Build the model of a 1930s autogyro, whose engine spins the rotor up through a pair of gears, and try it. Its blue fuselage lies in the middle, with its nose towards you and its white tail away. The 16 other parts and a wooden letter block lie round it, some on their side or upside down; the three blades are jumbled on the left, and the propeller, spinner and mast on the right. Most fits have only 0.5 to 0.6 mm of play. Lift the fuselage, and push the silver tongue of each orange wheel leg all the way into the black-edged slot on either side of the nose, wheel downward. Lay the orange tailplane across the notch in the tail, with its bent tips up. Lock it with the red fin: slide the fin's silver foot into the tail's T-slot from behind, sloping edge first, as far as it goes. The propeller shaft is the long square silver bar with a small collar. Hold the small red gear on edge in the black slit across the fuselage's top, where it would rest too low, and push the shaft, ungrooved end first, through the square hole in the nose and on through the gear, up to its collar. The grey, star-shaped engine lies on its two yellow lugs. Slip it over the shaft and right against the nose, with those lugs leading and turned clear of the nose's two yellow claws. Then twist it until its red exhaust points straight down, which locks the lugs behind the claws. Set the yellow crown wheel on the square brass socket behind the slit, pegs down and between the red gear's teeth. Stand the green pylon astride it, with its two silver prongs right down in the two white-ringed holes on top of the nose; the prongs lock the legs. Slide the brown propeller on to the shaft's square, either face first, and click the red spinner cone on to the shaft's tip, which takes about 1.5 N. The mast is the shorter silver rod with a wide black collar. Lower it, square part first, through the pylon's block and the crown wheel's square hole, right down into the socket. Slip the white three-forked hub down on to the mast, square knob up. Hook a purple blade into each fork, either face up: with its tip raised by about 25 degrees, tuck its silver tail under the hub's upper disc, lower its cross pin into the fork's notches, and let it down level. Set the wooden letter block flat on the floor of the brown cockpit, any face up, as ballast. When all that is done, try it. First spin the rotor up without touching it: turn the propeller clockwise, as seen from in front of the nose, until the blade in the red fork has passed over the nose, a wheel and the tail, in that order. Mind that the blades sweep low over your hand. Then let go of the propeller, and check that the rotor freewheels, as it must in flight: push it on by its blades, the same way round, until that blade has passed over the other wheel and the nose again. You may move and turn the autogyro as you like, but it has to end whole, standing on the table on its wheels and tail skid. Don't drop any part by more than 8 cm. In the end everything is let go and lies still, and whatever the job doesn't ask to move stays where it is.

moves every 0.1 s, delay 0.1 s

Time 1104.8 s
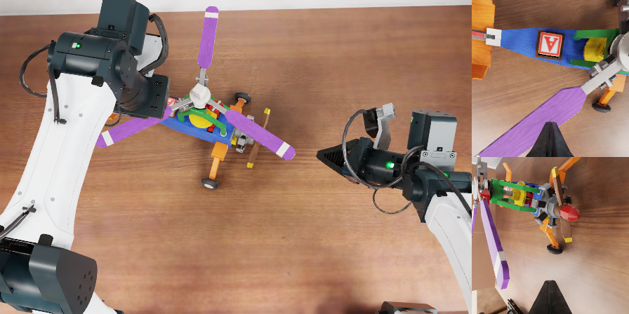C569 R538685322422550538554584501000 L462673339503596528599501484000

L499511506
L500509504
L500505502
hold
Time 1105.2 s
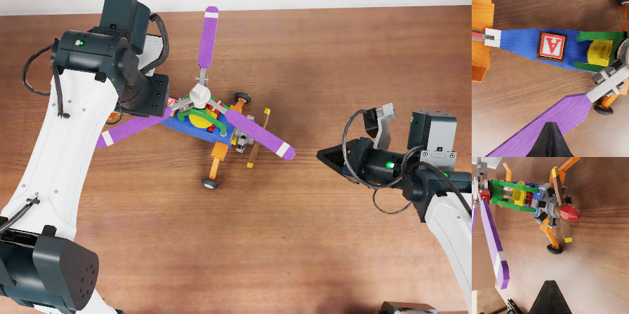C569 R538685322422550538554584501000 L462675340503596526599501485000

hold
hold
L498490510500498500500
L495480520
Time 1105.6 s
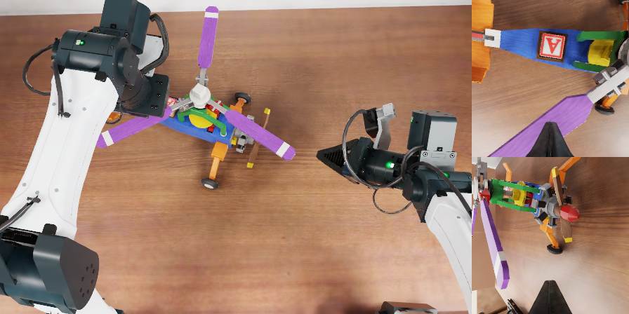C569 R538685322422550538554584501000 L462675341503597526599502484000

L495496521501497500500
L496516517501497500500
L498529506
L499536497496499500500
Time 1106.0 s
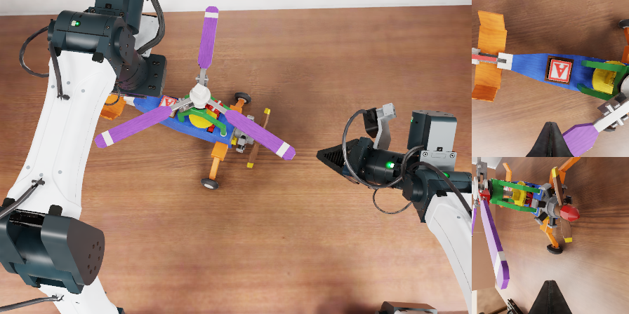C569 R538685322422550538554584501000 L460674349503595530599502487000

L499535490495499500500
L500528486496500500500
L503515476498501500500
L506502469500502500500
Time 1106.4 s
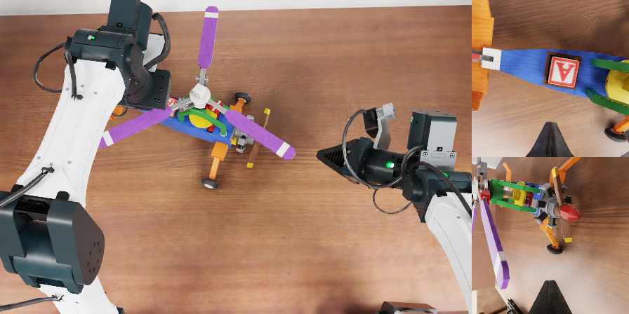C569 R538685322422550538554584501000 L460688347502597524599502487000

L511491464502504499500
L517488465503506499500
L521492468502507499500
L521496471501507500500
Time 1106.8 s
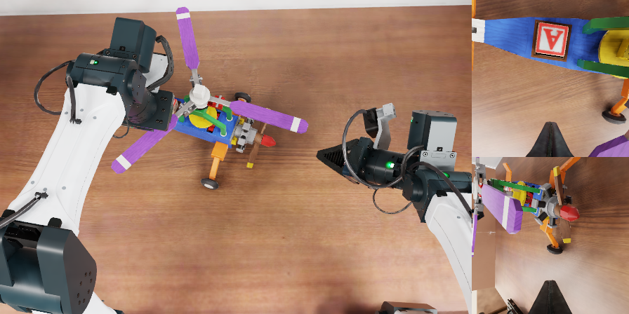C569 R538685322422550538554584501000 L463686337503597526598502482000

L519497477500506500500
L516496480501506500500
L515495482501505499500
L515494483501505499500
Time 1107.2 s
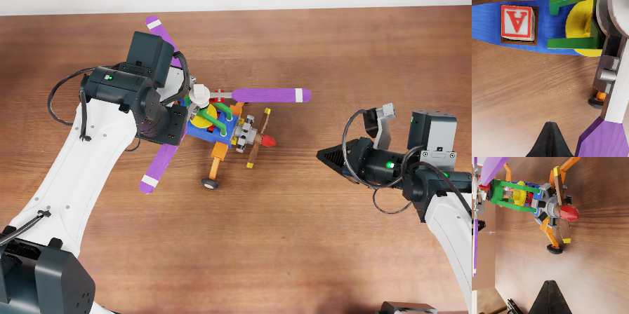C569 R538685322422550538554584501000 L468687333505597525597502476000

L513484486501504499500
L510476487501503500500
L506464490
L506454497504501498500
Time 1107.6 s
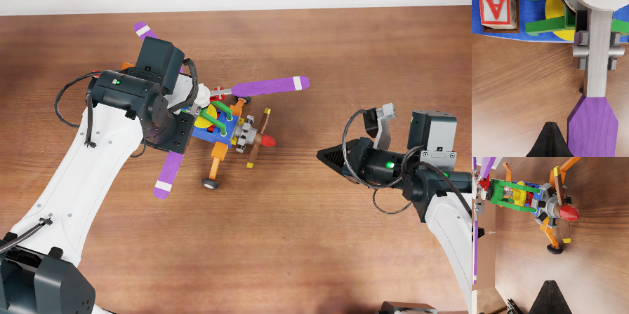C569 R538685322422550538554584501000 L471683329505597522596502472000

L505464499504501498500
L504479499503501498500
L503491496
L503493495
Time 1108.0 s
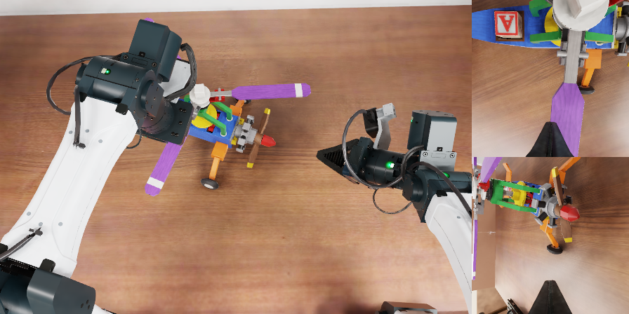C569 R538685322422550538554584501000 L472676330506597525596502472000

L503493496
L503493496
L503494497
L503495497
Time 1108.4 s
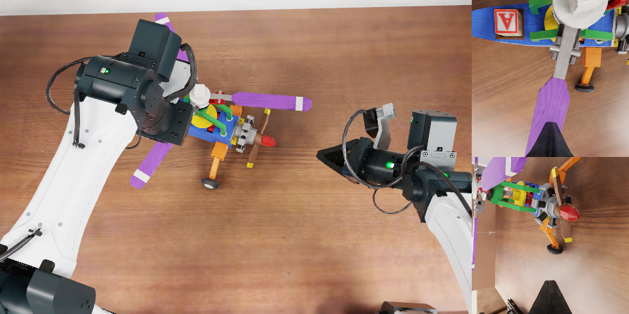C569 R538685322422550538554584501000 L472676329506597524596502471000

L502495498
L501495498
L501496499
L501497499
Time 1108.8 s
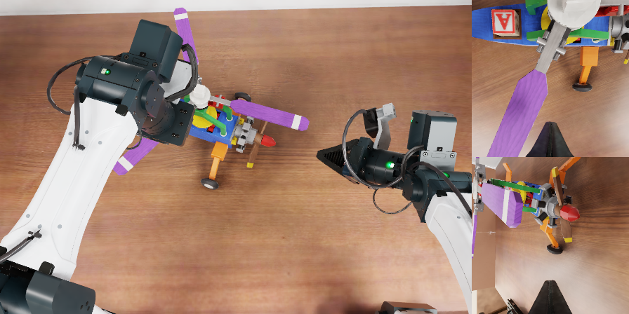C569 R538685322422550538554584501000 L472675329506597525596501471000

hold
hold
hold
hold
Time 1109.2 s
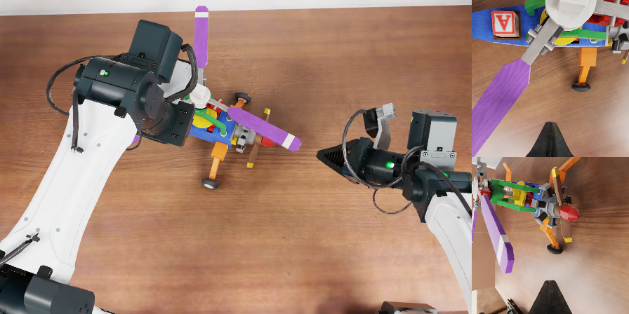C569 R538685322422550538554584501000 L472674329507597525596501471000

hold
hold
hold
hold
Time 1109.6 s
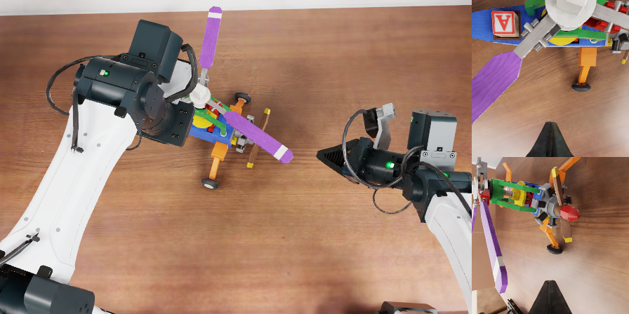C569 R538685322422550538554584501000 L472674329507597525596501471000

hold
hold
L490490513500496500500
L481479526500493500500
L477488537501491500500
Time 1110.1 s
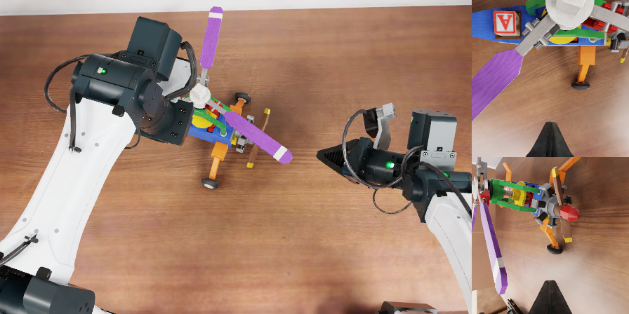C569 R538685322422550538554584501000 L471668331507596527596501473000

L476507535499491501500
L480519527496493501500
L484517522496494501500
L486516519497495501500
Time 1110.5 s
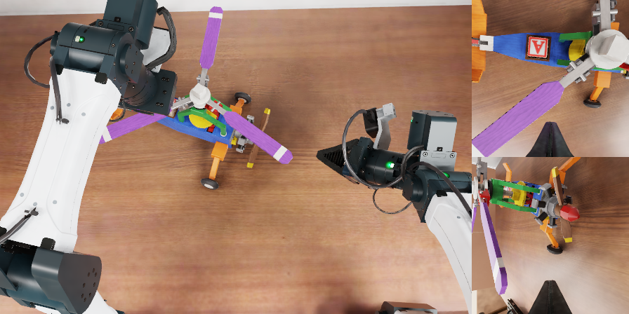C569 R538685322422550538554584501000 L465668339505596528598501480000

L488517515498496501500
L490518512497496501500
L491518512498497501500
L491520511497497501500
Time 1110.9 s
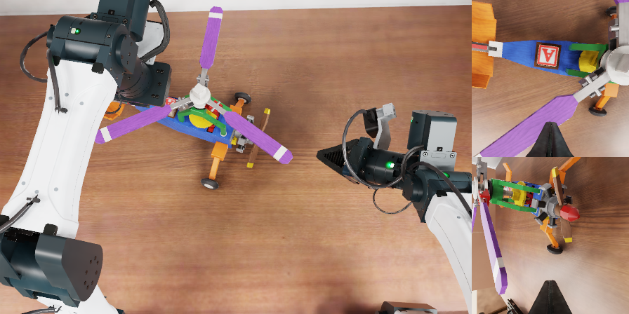C569 R538685322422550538554584501000 L463670343504596529599501483000

L490520511497496501500
L490522509496496501500
L491522509496497501500
L492520506496497501500
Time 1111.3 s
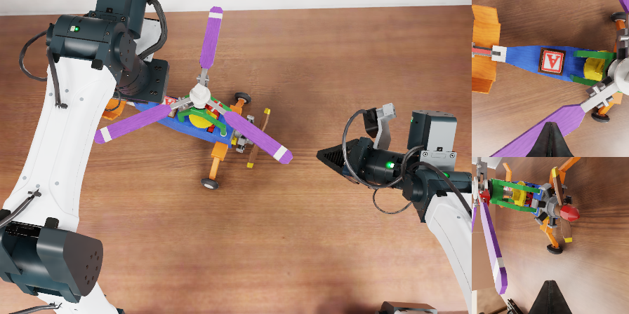C569 R538685322422550538554584501000 L462671345504595530599501485000

L493519505496498501500
L494518504496498501500
L494518503496498501500
L494518503496498501500
L494518503496498501500
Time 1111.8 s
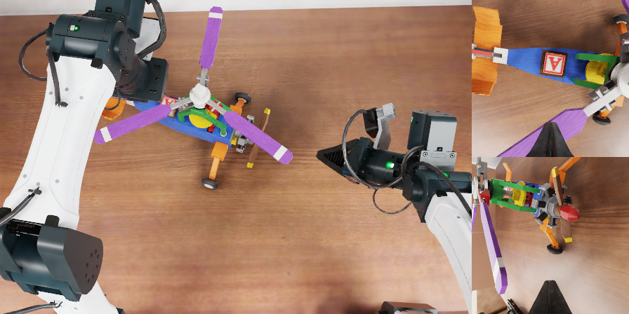C569 R538685322422550538554584501000 L462671346504595530599501485000

L494517501495498502500
L496513500496499501500
L498506500
hold
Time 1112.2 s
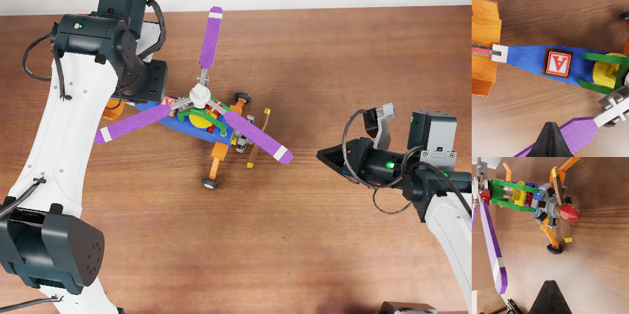C569 R538685322422550538554584501000 L460675346503596526599501487000

hold
hold
L500509500
L500519500
L500525497
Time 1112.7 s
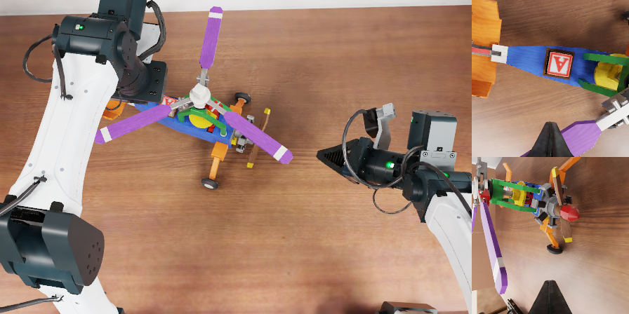C569 R538685322422550538554584501000 L460679347503597526599501487000

L500522494
L503510486502501500500
L505498477503503500500
L511487471505505500500
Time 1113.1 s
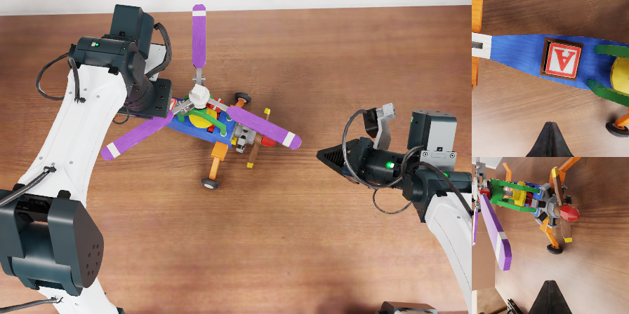C569 R538685322422550538554584501000 L460690343502598521599501487000

L517482470506507499500
L521484474505508499500
L520488479504507499500
L518490484503507499500
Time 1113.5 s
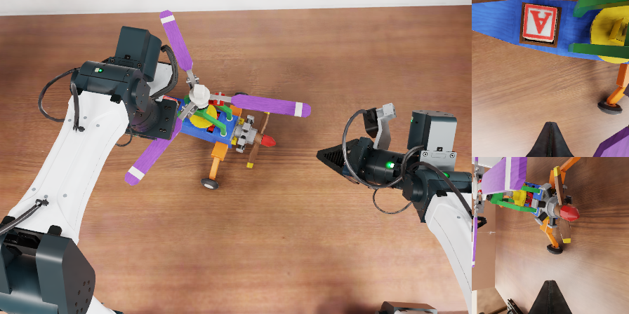C569 R538685322422550538554584501000 L465688334504597523598501481000

L517490486503506499500
L517489488504506499500
L518488488504507499500
L515478491504506499500
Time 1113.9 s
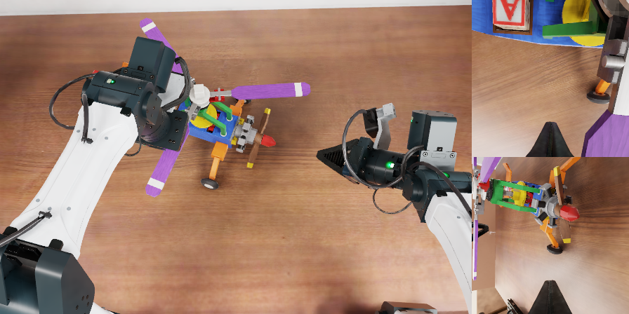C569 R538685322422550538554584501000 L469688330505597522597501475000

L512469493504505499500
L508457496504503499500
L508446503507502498500
L507457505508502498500
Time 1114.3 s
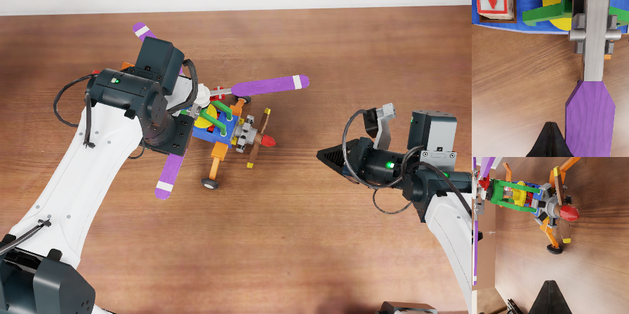C569 R538685322422550538554584501000 L471681327505598520596501472000

L506473504507502498500
L504485501504502499500
L504485500504501499500
L504485501504501499500
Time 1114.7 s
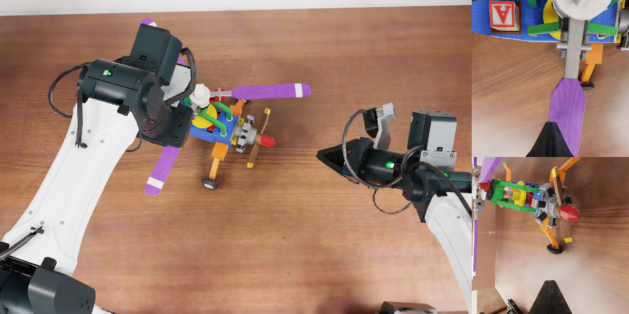C569 R538685322422550538554584501000 L471678329506597522596501472000

L504485501504501499500
L504487501504501499500
L502490500
L501493499
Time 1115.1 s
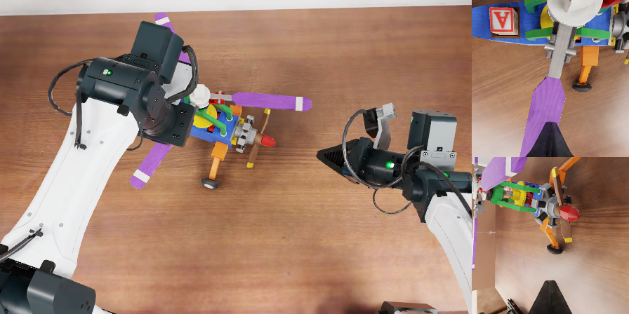C569 R538685322422550538554584501000 L472676329506597524596501471000

L500495500
L500498500
hold
hold
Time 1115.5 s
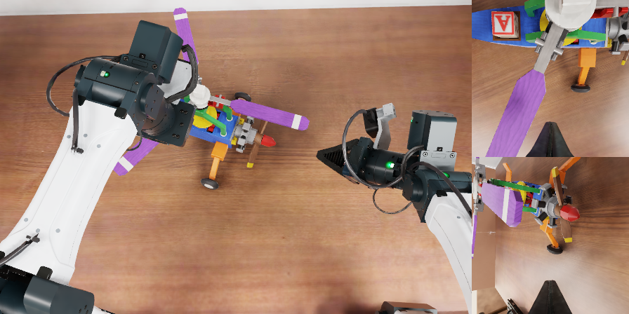C569 R538685322422550538554584501000 L473674329507596526596501471000

hold
hold
hold
hold
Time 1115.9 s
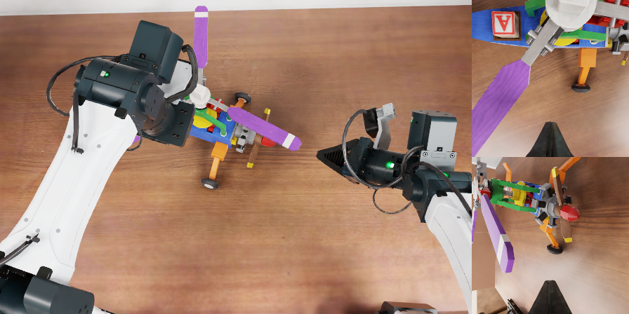C569 R538685322422550538554584501000 L472674329507596526596501471000

hold
hold
hold
hold
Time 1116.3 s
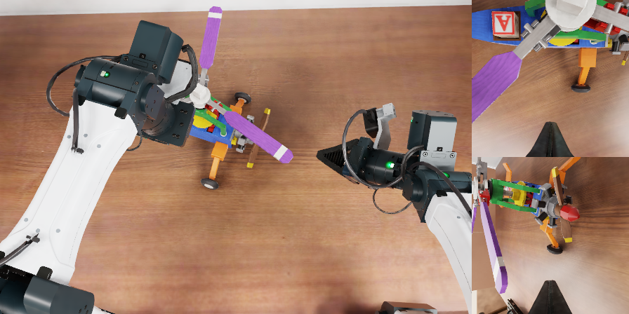C569 R538685322422550538554584501000 L472674329507596526596501471000

hold
hold
L491490510500497500500
L483479520500494500500
